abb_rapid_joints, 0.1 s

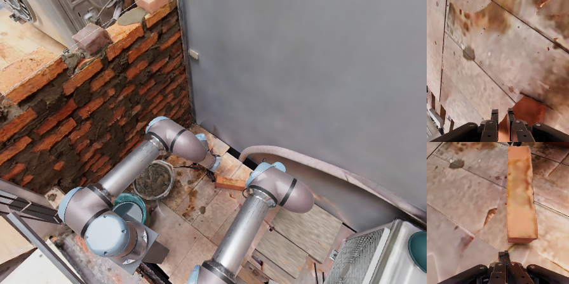R joints 87 4 66 -144 -73 64, 601 -62 106, -24 29 -93, 92 38 -12, 0. L joints 85 8 63 -136 -126 67, 534 173 97, -40 -56 -73, 75 26 -61, 14. Camera 77 -87 1588, 41 24 -88, 50 -87 0
T_ROB_R: MoveAbsJ [87.1,3.5,65.9,-143.9,-73.1,64.5], vmax, fine, tool0;
T_ROB_R: g_MoveTo 0.4;
T_ROB_L: MoveAbsJ [85.3,8.5,63.2,-136.0,-125.7,67.2], vmax, fine, tool0;
T_ROB_L: g_MoveTo 13.9;

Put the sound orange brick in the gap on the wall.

T_ROB_R: MoveAbsJ [86.4,-7.7,85.6,-161.7,-82.5,52.8], vmax, fine, tool0;
T_ROB_R: g_MoveTo 0.0;
T_ROB_L: MoveAbsJ [83.8,0.4,79.8,-158.6,-123.6,62.7], vmax, fine, tool0;
T_ROB_L: g_MoveTo 27.3;
